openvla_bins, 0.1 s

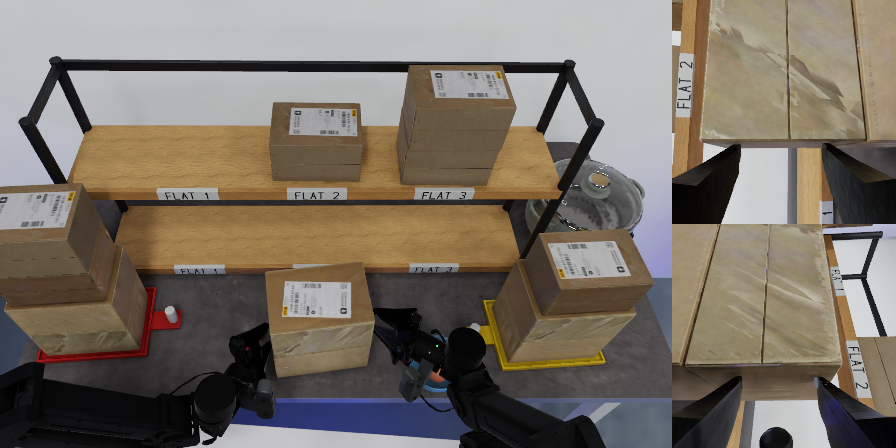R 80 185 1027, -82 -43 38, 1 -67 -74, 55. L -133 214 1009, 41 -62 67, 0 74 67, 58. Camera 1084, 2 -61 -79

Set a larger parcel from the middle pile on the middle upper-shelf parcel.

128 125 124 128 128 128 151 128 125 124 128 128 127 165
